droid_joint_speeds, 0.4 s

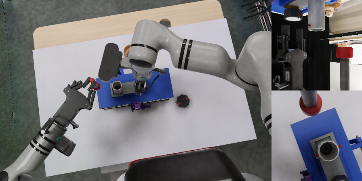R joints 82 108 -137 -58 74 81 -4, 323 -13 179, -1 0 -100, 93 -36 -1, 50. L joints 22 -107 103 83 -136 -57 -58, 318 131 300, 70 -72 -2, 72 70 1, 13. Camera 155 35 984, 18 -3 -98, -17 -98 0

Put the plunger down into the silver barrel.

[0.00, 0.00, 0.00, 0.00, 0.00, 0.00, 0.00, 0.23, -0.01, -0.36, 0.15, -0.19, 0.17, 0.08, 0.26, 1.00]
